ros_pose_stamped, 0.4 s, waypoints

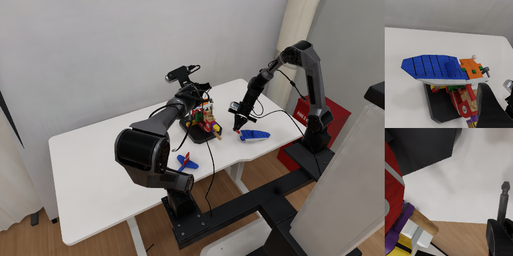R 244 -103 77, -28 58 -77, -52 -76 -39, 5. L 268 128 344, 77 -39 -50, -23 -91 35, 24. Camera -392 449 840, 66 -33 -68, -45 -89 0
right_pose: {position: {x: 0.2436, y: -0.1031, z: 0.0768}, orientation: {x: -0.913, y: 0.220, z: 0.218, w: 0.264}}
right_gripper: {position: 0.0053}
left_pose: {position: {x: 0.2676, y: 0.1276, z: 0.3444}, orientation: {x: 0.866, y: -0.023, z: 0.451, w: 0.212}}
left_gripper: {position: 0.0237}

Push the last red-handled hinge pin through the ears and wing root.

right_gripper: {position: 0.0000}
left_pose: {position: {x: 0.2277, y: 0.0113, z: 0.2303}, orientation: {x: 0.909, y: 0.011, z: 0.237, w: 0.342}}
left_gripper: {position: 0.0249}
